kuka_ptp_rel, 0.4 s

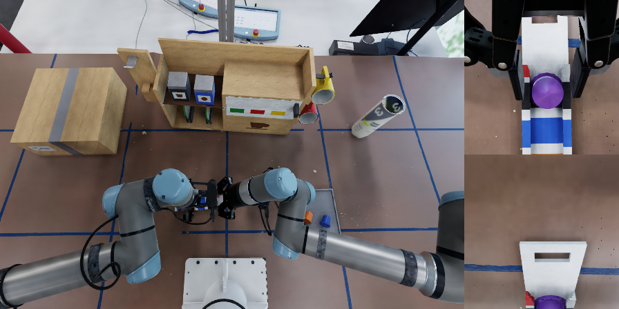R joints 19 -57 80 -32 110 175, 304 36 36, -3 62 -78, -100 -5 0, 43. L joints -19 -120 -99 -96 -103 10, 301 119 17, -1 0 -100, -100 -4 1, 47. Camera 196 -10 811, 34 -2 -94, -2 -100 2

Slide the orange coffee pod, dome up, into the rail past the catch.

R: PTP_REL {A1 2.19, A2 -7.23, A3 10.21, A4 -3.06, A5 2.80, A6 -0.89}
R: GRIP(43.1)
L: PTP_REL {A1 -0.01, A2 -0.05, A3 -0.01, A4 0.02, A5 0.01, A6 0.01}
L: GRIP(6.7)
